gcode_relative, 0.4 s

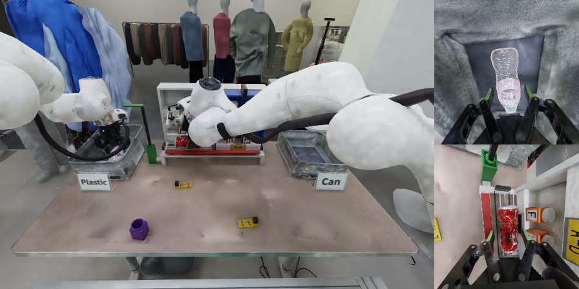R 661 118 107, 43 27 -86, 89 2 45, 72. L 651 456 29, 0 -1 -100, 1 -100 1, 78. Camera -58 15 561, 83 -3 -55, -2 -100 2

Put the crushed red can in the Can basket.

T1 G91 G1 X3.2 Y2.2 Z-6.7 A0.0 B0.0 C0.0 S71.9
T2 G91 G1 X0.0 Y0.0 Z0.0 A0.0 B0.0 C0.0 S77.7
